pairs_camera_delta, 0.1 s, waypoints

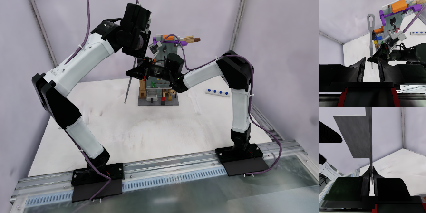R -135 -153 863, -96 -27 -6, 2 -28 96, 3. L -96 -221 778, 0 -29 96, 96 26 8, 38. Camera 727, 0 -77 -63

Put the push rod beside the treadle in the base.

R: position x=+0 y=-1 z=+0 rotation rx=+0.2 ry=+0.0 rz=+0.1 grip=-3 | L: position x=+0 y=+1 z=+8 rotation rx=-0.1 ry=+0.0 rz=-0.2 grip=-1
